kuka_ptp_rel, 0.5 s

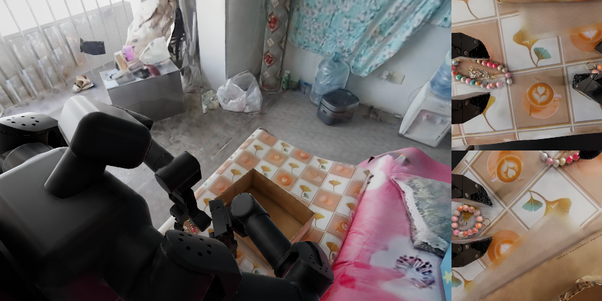R joints -49 -36 79 -102 -113 69 -61, 259 -111 14, 0 0 -100, 74 -68 0, 21. L joints -67 25 -99 -117 52 84 -6, 265 63 32, 0 0 -100, -99 12 0, 20. Camera -53 -360 963, 57 43 -70, 60 -80 0

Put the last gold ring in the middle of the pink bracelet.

R: PTP_REL {A1 -1.91, A2 -0.02, A3 2.28, A4 -0.16, A5 -0.70, A6 -1.47, A7 0.59}
L: PTP_REL {A1 -2.08, A2 -0.72, A3 -2.06, A4 1.14, A5 5.86, A6 -2.02, A7 4.59}
